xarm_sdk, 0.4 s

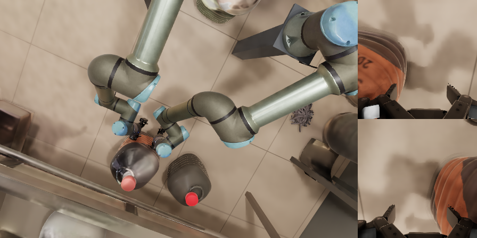R -731 -20 166, -12 15 -98, -99 4 13, 88. L -726 70 173, -13 -37 -92, 99 -11 -10, 87. Camera -314 85 1531, -18 -14 -97, 43 -90 5
right.set_servo_cartesian([-730.7, -20.5, 166.2, 172.5, 8.4, -93.2])
right.set_gripper_position(850)
left.set_servo_cartesian([-726.3, 70.3, 172.8, -173.9, 22.5, 86.1])
left.set_gripper_position(840)

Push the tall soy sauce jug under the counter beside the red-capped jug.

right.set_servo_cartesian([-734.2, -17.2, 168.0, 172.5, 8.4, -93.2])
left.set_servo_cartesian([-723.2, 69.5, 170.5, -174.0, 22.5, 86.1])
left.set_gripper_position(845)
